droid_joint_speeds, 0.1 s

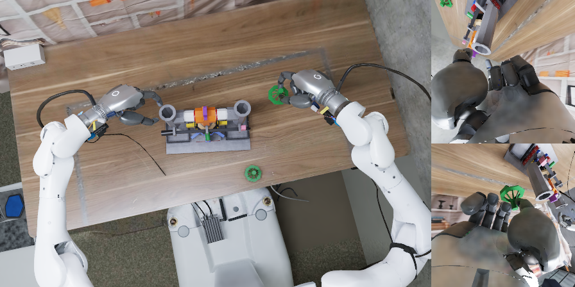R joints -42 -66 0 -122 3 -23 44, 573 -235 335, 10 50 -86, -97 24 3, 13, tips -44 -147 236, -43 -169 235, -11 -127 172, 11 -127 167, 23 -134 139. L joints 0 54 47 -77 -16 -28 -45, 588 135 331, -21 -48 -85, 91 -41 1, 35, tips -74 142 220, -73 188 222, -32 148 127, -13 151 125, 2 166 111. Camera 290 20 1384, 16 -3 -99, -21 -98 0

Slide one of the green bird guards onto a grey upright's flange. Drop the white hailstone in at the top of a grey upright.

[0.50, 0.17, -0.43, -0.05, -0.07, -0.18, 0.04, 1.00, 0.000, 0.000, 0.000, 0.000, 0.000, 0.000, 0.000, 0.000, 0.000, 0.000, 0.000, 0.000, 0.000, 0.000, 0.000, 0.24, 0.10, -0.09, 0.00, -0.25, -0.02, 0.22, 0.49, -0.014, -0.024, 0.003, -0.014, 0.034, 0.003, 0.000, 0.000, 0.000, 0.000, 0.000, 0.000, 0.000, 0.000, 0.000]
